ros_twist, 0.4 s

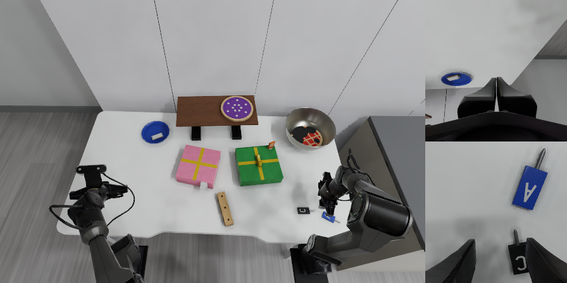R 192 -386 64, -3 -4 -100, -98 21 2, 44. L 203 393 199, 59 22 -78, -18 97 14, 0. Camera -131 37 982, 54 -1 -84, -1 -100 0

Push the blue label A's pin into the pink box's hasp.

right_twist: {linear: {x: -0.050, y: -0.031, z: -0.022}, angular: {x: -0.07, y: 0.00, z: -0.43}}
right_gripper: {position: 0.044}
left_twist: {linear: {x: 0.000, y: 0.000, z: 0.000}, angular: {x: 0.00, y: 0.00, z: 0.00}}
left_gripper: {position: 0.000}
